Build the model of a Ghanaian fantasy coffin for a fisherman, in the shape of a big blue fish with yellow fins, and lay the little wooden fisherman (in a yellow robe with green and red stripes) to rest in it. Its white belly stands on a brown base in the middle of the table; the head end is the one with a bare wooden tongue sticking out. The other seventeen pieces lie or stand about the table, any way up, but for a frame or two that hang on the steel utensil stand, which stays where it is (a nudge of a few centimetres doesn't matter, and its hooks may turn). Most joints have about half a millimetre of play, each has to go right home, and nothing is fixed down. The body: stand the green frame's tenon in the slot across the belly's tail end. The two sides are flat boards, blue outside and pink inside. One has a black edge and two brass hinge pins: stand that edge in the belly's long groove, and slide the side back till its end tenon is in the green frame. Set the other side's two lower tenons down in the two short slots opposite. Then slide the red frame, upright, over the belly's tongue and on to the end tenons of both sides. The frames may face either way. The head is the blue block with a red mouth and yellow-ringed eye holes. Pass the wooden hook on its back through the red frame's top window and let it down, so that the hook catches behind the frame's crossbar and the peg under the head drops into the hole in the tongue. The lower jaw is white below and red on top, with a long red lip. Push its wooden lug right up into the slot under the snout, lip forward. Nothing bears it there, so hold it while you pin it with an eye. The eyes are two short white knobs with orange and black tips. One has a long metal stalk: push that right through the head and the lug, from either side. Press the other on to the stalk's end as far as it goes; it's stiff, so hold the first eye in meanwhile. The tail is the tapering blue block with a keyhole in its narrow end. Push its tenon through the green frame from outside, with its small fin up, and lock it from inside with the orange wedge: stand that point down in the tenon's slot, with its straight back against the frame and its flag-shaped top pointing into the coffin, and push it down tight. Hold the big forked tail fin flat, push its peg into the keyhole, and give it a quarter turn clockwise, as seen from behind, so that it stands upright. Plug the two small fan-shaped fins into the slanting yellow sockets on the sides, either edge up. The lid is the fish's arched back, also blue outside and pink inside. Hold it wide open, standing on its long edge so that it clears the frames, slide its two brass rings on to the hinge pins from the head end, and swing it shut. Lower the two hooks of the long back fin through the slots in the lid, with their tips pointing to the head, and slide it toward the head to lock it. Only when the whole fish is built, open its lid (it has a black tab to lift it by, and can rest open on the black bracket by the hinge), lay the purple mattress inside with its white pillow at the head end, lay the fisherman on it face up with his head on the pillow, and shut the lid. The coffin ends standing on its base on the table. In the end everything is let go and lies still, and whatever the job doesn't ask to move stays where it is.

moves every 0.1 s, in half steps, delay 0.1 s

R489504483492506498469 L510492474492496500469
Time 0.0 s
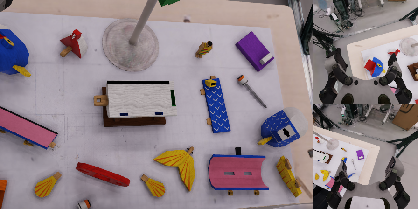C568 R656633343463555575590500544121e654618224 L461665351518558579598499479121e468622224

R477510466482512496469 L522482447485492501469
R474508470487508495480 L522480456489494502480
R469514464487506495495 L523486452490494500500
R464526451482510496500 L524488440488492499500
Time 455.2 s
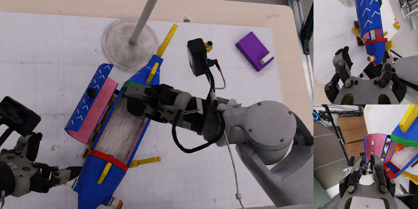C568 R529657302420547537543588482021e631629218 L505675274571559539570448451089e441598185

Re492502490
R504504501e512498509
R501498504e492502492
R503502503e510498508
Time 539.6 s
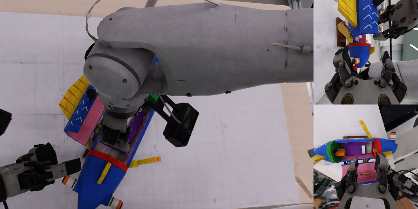C568 R530668284516596477459485410051e588567288 L508669273589525538534408481089e430591207

R502448498482506515500 L494498499483504494500
R503434488473508519500 L495500497475504490500
R502450498483508513500 L496502501485502495500
R504450499482508515500e543478509 L496504501485502495500
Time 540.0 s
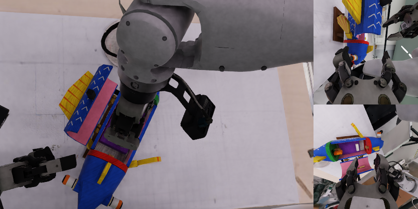C568 R531657283505593463457468415052e598563292 L507669272591525532529404494089e430590210

R505436489473510521500e556478508 L497504497478504489500
R510428502472514523500 L498502500487504493500
R510430502472514523500
R510434500472514523500
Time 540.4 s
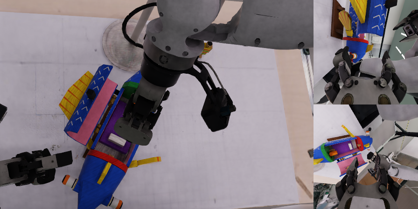C568 R532646281492585449457450425052e607560293 L506669272593524528524403503089e430591211

R510436500472516523500 Le505508489
R512442501471516522500 Le505508487
R514444503471516522500e552502495
R515448505471518522500e551502493
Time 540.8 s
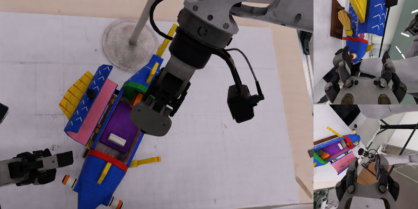C568 R534632280470568433461427444052e621562293 L507669272593524527524403503089e431592210

R516454510473518519500
R518456510473518519500
R517456508473518521500
R518460510471520520500
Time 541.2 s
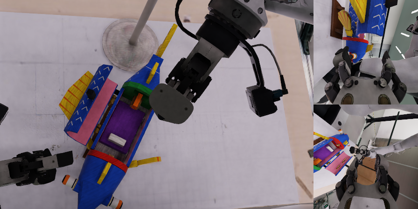C568 R536622282453548426467413465052e631565291 L507669272593524527524403503089e431592210

R518464510471520520500
R520468513471520520500
R520470513471520518500e539516482 Le505506489
R521474515471522518500e539514482 Le505508487
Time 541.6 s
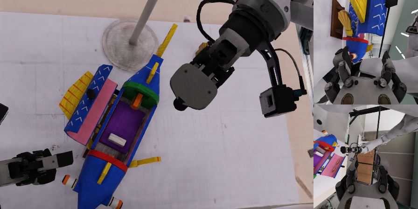C568 R539614284437524426477403488052e640570288 L507669272593524527524403503089e431592210

R521478515474522517500
R523482517472522514500
R522482519472524516500
R522484519474524517500
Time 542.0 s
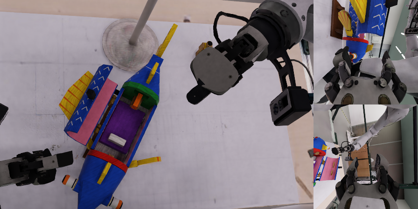C568 R543610287426504433487401508052e646573284 L507669272593524527524403503089e432593208

R522488519472524516500
R522490521472524514500
R524496522472524514500
R524496522472524514500
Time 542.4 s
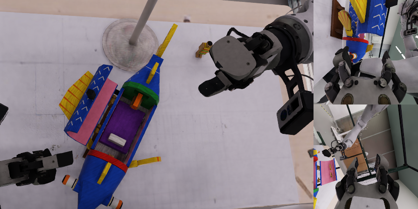C568 R547607291416484448501404529052e653579278 L507669272593524527524403503089e432593208

R524500522473524512500 Le505506489
R525502524473526512500 Le505506487
R525506524473526512500
R525510524471526512500
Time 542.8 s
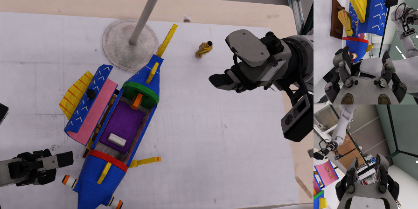C568 R552606297411465472519414547052e659584272 L507669272593524527524403503089e432594207

R525512524471526510500
R525514524473526510500
R525516526473526510500e516526463
R525520526471526510500e516526465
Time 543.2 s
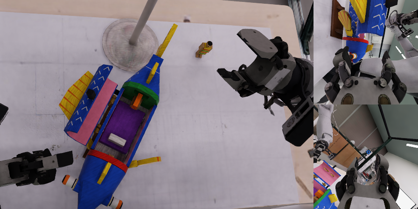C568 R557608303411455497535426558052e663588266 L507669272593524527524403503089e432594207

R527522526471526510500
R525526526472526508500
R525528526472526508500 Le505506489
R523530524474526509500 Le506506489
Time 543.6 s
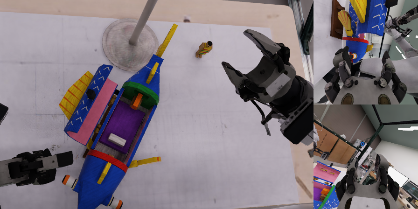C568 R562612308415451520549440563052e665591260 L507669272593524527524403503089e432594207

R523534526474526507500
R523536526472526506500
R525538526472526506500
R523542526472526508500
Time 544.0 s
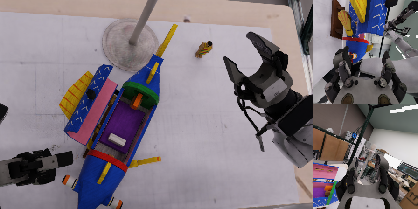C568 R568620315425455548566457562052e666595256 L507669272593524527524403503089e433595206

R523544526472528506500
R520546523472526506500
R518548522472526506500
R517552524472526506500
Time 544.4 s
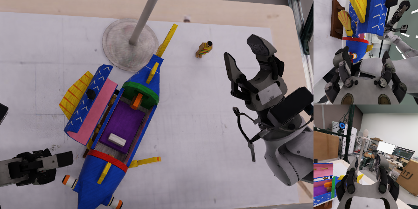C568 R573630321439464570579472555052e665599253 L507669272593524527524403503089e433595205

R517552524472526506500 Le506506489
R517556524474526507500 Le506506489
R515558524474526507500e480536479
R515564524472528504500e478538479
